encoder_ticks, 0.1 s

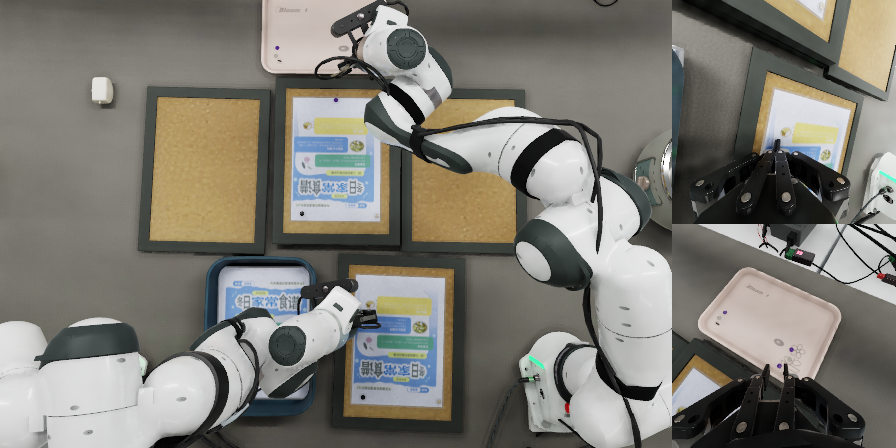R joints 23 57 13 -71 -21 150 17, 709 -56 72, 34 20 -92, 49 -87 -1, 26. L joints -76 31 -10 -133 -36 191 -57, 111 -67 26, 8 -42 -90, 17 -89 43, 0. Camera 209 -1 1267, 9 0 -100, 0 -100 0
2313,2700,2197,1237,1806,3753,2237,26,1185,2397,1936,533,1633,4222,1399,0

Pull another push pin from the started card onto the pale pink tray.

2315,2636,2190,1142,1801,3775,2282,26,1185,2406,1936,535,1634,4226,1400,0
